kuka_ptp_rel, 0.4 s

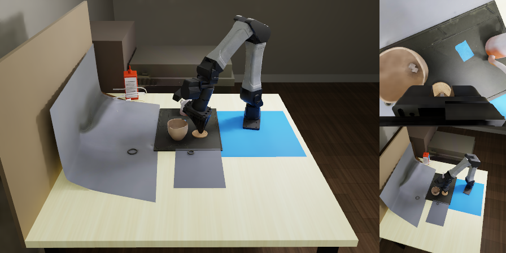R joints 46 90 50 -42 16 57, 192 179 22, 31 -9 -95, -23 -97 2, 7. Camera 1 1437 723, 16 -87 -47, -98 -19 0

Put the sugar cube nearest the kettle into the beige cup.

PTP_REL {A1 -0.18, A2 -7.45, A3 5.32, A4 -5.50, A5 0.56, A6 -0.20}
GRIP(0.0)
